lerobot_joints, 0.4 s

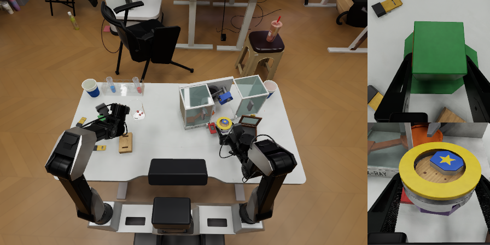R joints 15 109 -7 -87 4 -2, 360 -225 94, 92 32 -22, 33 -94 1, 72. L joints -16 106 -58 8 44 -41, 388 336 99, 60 57 -56, 65 -76 -6, 49. Camera -93 -26 896, 51 -1 -86, 0 -100 1
{"right_j1.pos": 14.7, "right_j2.pos": 109.3, "right_j3.pos": -7.1, "right_j4.pos": -86.8, "right_j5.pos": 4.3, "right_j6.pos": -2.3, "right_grip.pos": 76, "left_j1.pos": -15.7, "left_j2.pos": 106.3, "left_j3.pos": -58.2, "left_j4.pos": 7.9, "left_j5.pos": 43.6, "left_j6.pos": -41.0, "left_grip.pos": 52}

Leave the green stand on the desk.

{"right_j1.pos": 14.7, "right_j2.pos": 109.7, "right_j3.pos": -6.8, "right_j4.pos": -88.3, "right_j5.pos": 4.0, "right_j6.pos": -2.4, "right_grip.pos": 58, "left_j1.pos": -10.0, "left_j2.pos": 115.0, "left_j3.pos": -55.5, "left_j4.pos": -3.7, "left_j5.pos": 46.2, "left_j6.pos": -45.7, "left_grip.pos": 38}
